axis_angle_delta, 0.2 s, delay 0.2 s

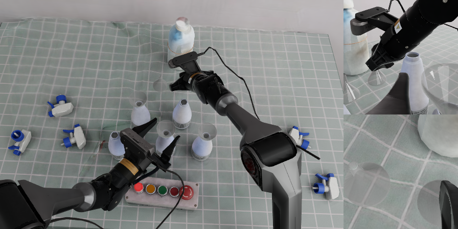R 539 -49 51, 65 27 -71, 38 -92 0, 9. L 299 7 156, 79 -61 -8, -61 -79 -1, 67. Camera -2 3 861, 44 -2 -90, 2 -100 3

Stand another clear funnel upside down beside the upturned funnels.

right gripper: 0.0
left position: 0.4 -0.1 0.3; rotation: -0.92 0.39 0.08 0.6; gripper: 6.5
